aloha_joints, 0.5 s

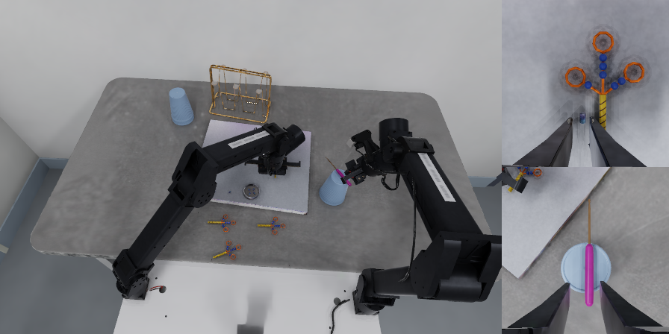R joints -1 77 64 -53 -16 -31, 310 -263 167, 38 26 -89, 55 -84 -1, 23. L joints -46 142 124 -63 -11 -45, 383 -46 28, 23 2 -97, 0 -100 -2, 12. Camera -166 2 853, 57 2 -82, 6 -100 2
[-0.798, 2.472, 2.171, -1.104, -0.199, -0.781, 0.14, -0.025, 1.336, 1.112, -0.917, -0.272, -0.535, 0.26]

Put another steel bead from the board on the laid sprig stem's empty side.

[-0.728, 2.147, 1.714, -0.973, -0.113, -0.361, 0.14, -0.025, 1.336, 1.112, -0.917, -0.272, -0.535, 0.27]
